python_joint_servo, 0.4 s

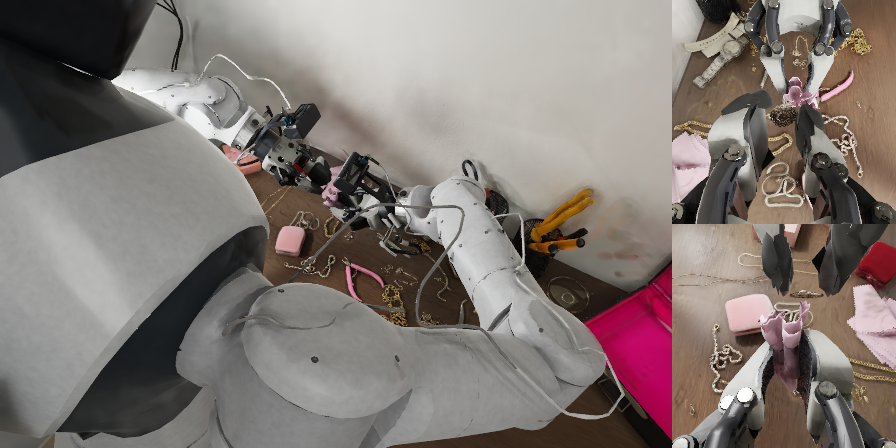R joints -27 -55 8 -75 -56 -52 -7, 388 14 117, -16 88 -45, 98 19 4, 17. L joints 45 -40 -25 -96 46 -35 -5, 392 54 152, 18 -88 -44, -98 -20 0, 17. Camera -79 -331 846, 48 35 -80, 60 -80 0
right.servo_j([-0.473, -0.958, 0.132, -1.307, -0.984, -0.915, -0.117])
right.gripper.move(0.017)
left.servo_j([0.786, -0.693, -0.432, -1.679, 0.810, -0.605, -0.093])
left.gripper.move(0.017)

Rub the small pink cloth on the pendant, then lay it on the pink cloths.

right.servo_j([-0.392, -1.017, 0.010, -1.230, -1.028, -0.898, -0.244])
right.gripper.move(0.002)
left.servo_j([0.785, -0.694, -0.431, -1.680, 0.810, -0.605, -0.095])
left.gripper.move(0.002)
